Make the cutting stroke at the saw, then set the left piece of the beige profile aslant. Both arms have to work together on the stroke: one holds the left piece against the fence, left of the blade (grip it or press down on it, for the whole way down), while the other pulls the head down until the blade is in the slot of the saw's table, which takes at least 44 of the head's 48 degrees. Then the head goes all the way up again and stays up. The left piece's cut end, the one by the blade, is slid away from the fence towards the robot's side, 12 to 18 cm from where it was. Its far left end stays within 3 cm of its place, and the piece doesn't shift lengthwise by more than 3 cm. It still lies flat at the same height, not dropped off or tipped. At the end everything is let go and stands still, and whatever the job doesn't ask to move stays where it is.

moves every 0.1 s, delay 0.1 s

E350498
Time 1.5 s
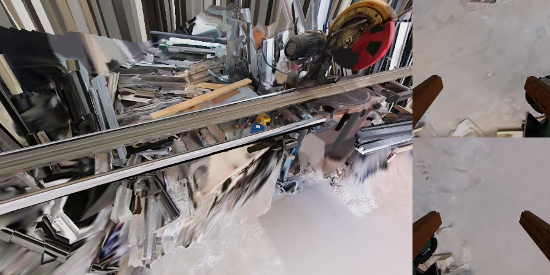C542 R605732252502598521600497502072e611627168 L394732234498597522600502500072e391621151 E498542

R496499502 E350498
R496499501 E396499
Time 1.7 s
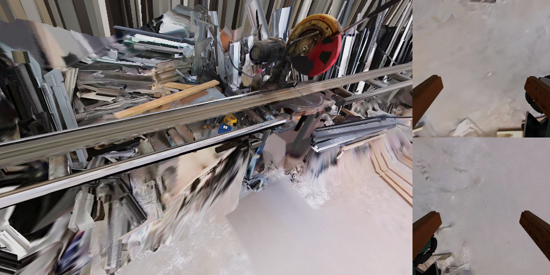C540 R600733275498598521597497523072e624627193 L398732212494597522598502521072e412621130 E486542

R497499500 E466499
R498499500
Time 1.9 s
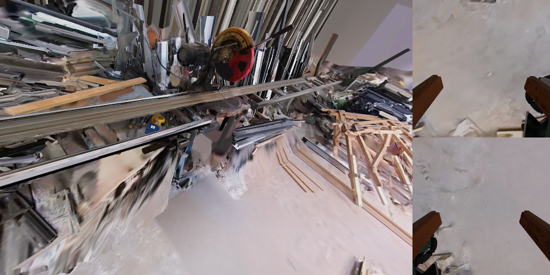C535 R592733293494598520591497541072e631628218 L406733193490597520592502539072e435622116 E471542

hold
hold
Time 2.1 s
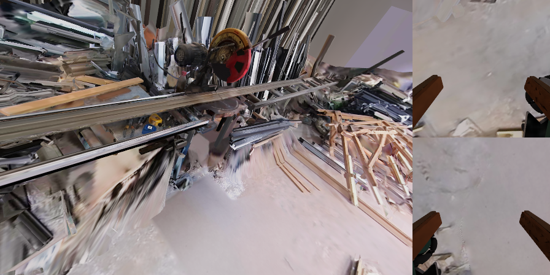C535 R592733294494598520591497542072e632628219 L406733192489597520592502540072e436622115 E470542

R500494503501500501500 L502497505501501500460
R502489505 L504495509501501500460
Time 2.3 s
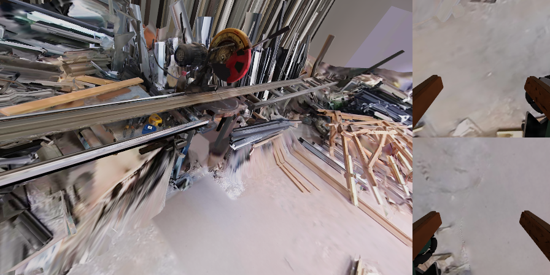C535 R591732295493598521591498542072e632628219 L406733193489597520592502540068e436622115 E470542

R504476510504499502500e529491506 L508489517503502500460
R505465514506498504500e540486507 L513483526505504500460
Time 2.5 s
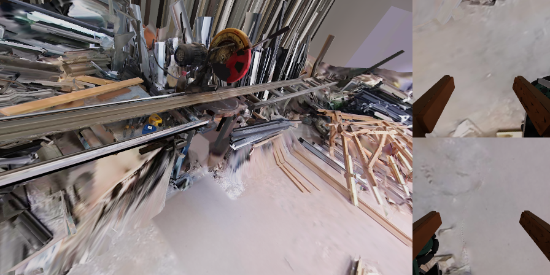C535 R591729297491597523591498542072e635627219 L407731195489597521592501539046e437622116 E470542

R511451520508497505500 L519476535506505500460
R511441523509497506500 L523471543507506499471
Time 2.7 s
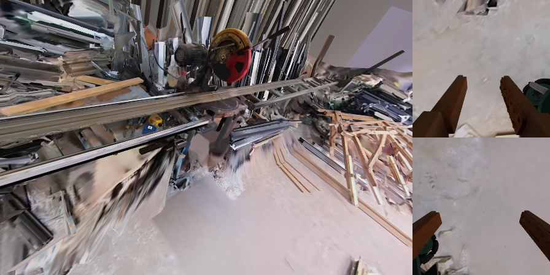C535 R593720300488596527590499544072e643624220 L410727202490596526593500536023e438622117 E470542

R509437524510497507500e548473508 L524470546508507499483
R510437526510497507500e552468515 L523470546508507500494
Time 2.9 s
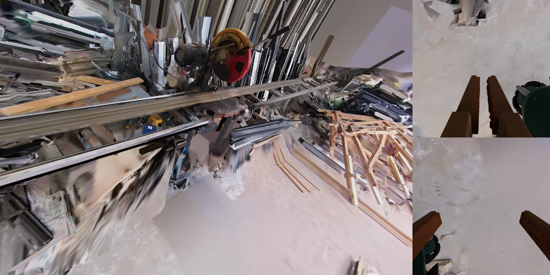C535 R594707305482592534589501545072e651619220 L415720210492595531595498531003e440623118 E470542

R514438525509496506500 L523470546508506500500
R511436525510497506500 L523469546508506499500
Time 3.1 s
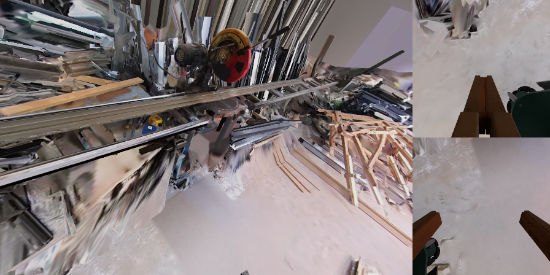C535 R596693310476589539588503548072e662612223 L420714220494593537597496526000e441625121 E470542

R511438524510497506500 L523469546508507499500
R510437524510497507500e542457518 L523469547508507500500
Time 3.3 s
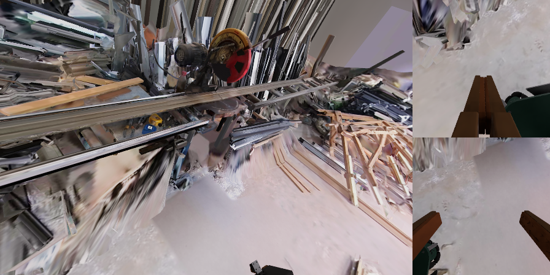C535 R598679316471584545587503550072e669606224 L425707230496590543598494521000e442627125 E470542

R512438524509497506500e542452521 L523470546508506500500
R513439524509496505500 L524469547508506499500
